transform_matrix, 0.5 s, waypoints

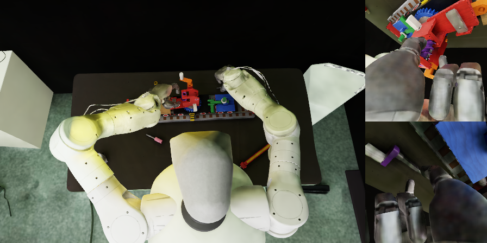R 608 -164 35, -7 -2 -100, -100 -6 7, 23, tips -31 -81 198, -27 -109 198, -15 -76 99, 4 -80 92, 22 -87 79. L 497 58 171, 2 -51 -86, 100 6 -1, 39, tips -37 81 196, -35 128 196, -12 79 97, 5 80 91, 24 86 80. Camera 3 52 1301, 32 -1 -95, -7 -100 -1
right matrix: 0.058 -0.996 -0.068 0.608 -0.998 -0.057 -0.018 -0.164 0.014 0.069 -0.998 0.035; gripper: 0.023; thumb: -0.031 -0.081 0.198; index: -0.027 -0.109 0.198; middle: -0.015 -0.076 0.099; ring: 0.004 -0.080 0.092; little: 0.022 -0.087 0.079
left matrix: -0.061 0.998 0.023 0.497 0.857 0.065 -0.511 0.058 -0.511 -0.011 -0.859 0.171; gripper: 0.039; thumb: -0.037 0.081 0.196; index: -0.035 0.128 0.196; middle: -0.012 0.079 0.097; ring: 0.005 0.080 0.091; little: 0.024 0.086 0.080

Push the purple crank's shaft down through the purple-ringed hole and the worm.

right matrix: 0.007 -0.998 -0.066 0.609 -0.999 -0.004 -0.038 -0.176 0.038 0.066 -0.997 0.018; gripper: 0.022; middle: -0.015 -0.076 0.100
left gripper: 0.041; index: -0.034 0.127 0.196
